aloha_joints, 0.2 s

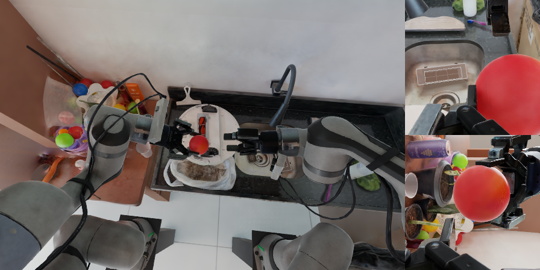R joints 53 -45 -40 -161 66 129 -27, 324 -31 375, -2 98 -22, 0 22 98, 88. L joints -7 -37 2 -160 -70 109 -61, 323 61 340, 1 -91 -42, -100 -1 -1, 68. Camera 66 18 949, 44 5 -90, 10 -99 0
[-0.124, -0.637, 0.034, -2.789, -1.225, 1.906, -1.063, 0.77, 0.919, -0.791, -0.703, -2.803, 1.146, 2.259, -0.477, 1.00]

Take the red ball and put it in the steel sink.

[-0.124, -0.637, 0.034, -2.789, -1.225, 1.906, -1.063, 0.62, 1.064, -0.683, -0.670, -2.780, 1.318, 2.377, -0.576, 1.00]
